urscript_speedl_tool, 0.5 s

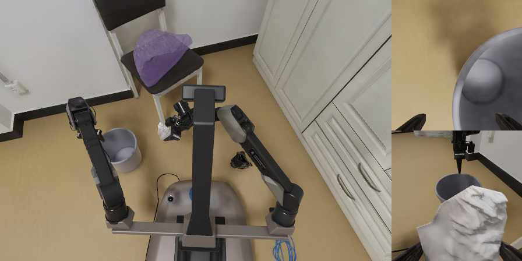R -144 934 508, -70 71 3, 4 0 100, 73. L -556 1075 534, 6 100 0, 100 -6 -3, 75. Camera 1347, 0 87 49, 100 0 0

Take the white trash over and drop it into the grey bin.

speedl(in_tool([-0.001, -0.001, 0.003, 0.00, 0.00, 0.00]), a=5) # right
rq_move(168) # right
speedl(in_tool([-0.004, 0.074, -0.049, -0.16, 0.00, -0.01]), a=5) # left
rq_move(54) # left
